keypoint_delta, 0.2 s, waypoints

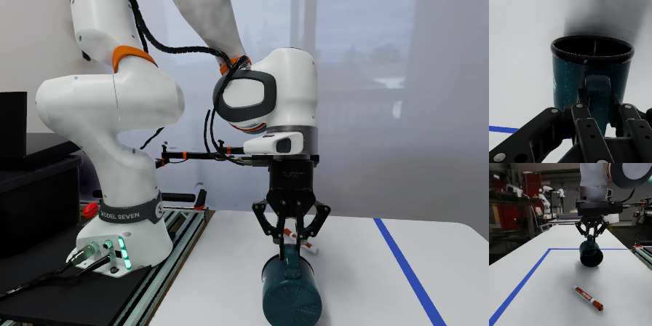R 71 294 407, -4 96 -27, 100 2 -8, 24. Camera 418, -1 30 95, 100 3 0

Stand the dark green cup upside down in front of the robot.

R495511536527479447480477451
